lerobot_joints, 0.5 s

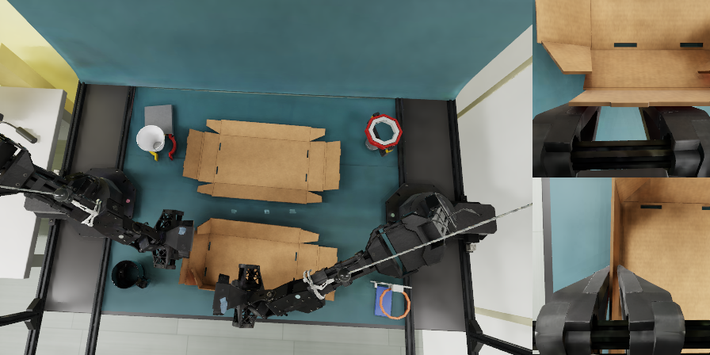R joints 29 34 -5 -31 35 54, -228 64 44, 2 57 -82, 100 -5 0, 3. L joints -29 -10 59 35 20 -57, -102 197 38, -1 -46 -89, -100 5 -1, 31. Camera -151 -23 1026, 24 1 -97, 5 -100 0
{"right_j1.pos": 29.2, "right_j2.pos": 33.7, "right_j3.pos": -4.7, "right_j4.pos": -30.9, "right_j5.pos": 34.6, "right_j6.pos": 53.5, "right_grip.pos": 4, "left_j1.pos": -28.9, "left_j2.pos": -10.1, "left_j3.pos": 58.5, "left_j4.pos": 35.2, "left_j5.pos": 20.3, "left_j6.pos": -56.8, "left_grip.pos": 49}

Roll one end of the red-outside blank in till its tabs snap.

{"right_j1.pos": 28.6, "right_j2.pos": 34.1, "right_j3.pos": -4.0, "right_j4.pos": -30.5, "right_j5.pos": 35.1, "right_j6.pos": 54.1, "right_grip.pos": 0, "left_j1.pos": -17.7, "left_j2.pos": -14.6, "left_j3.pos": 60.5, "left_j4.pos": 20.8, "left_j5.pos": 20.9, "left_j6.pos": -17.6, "left_grip.pos": 84}
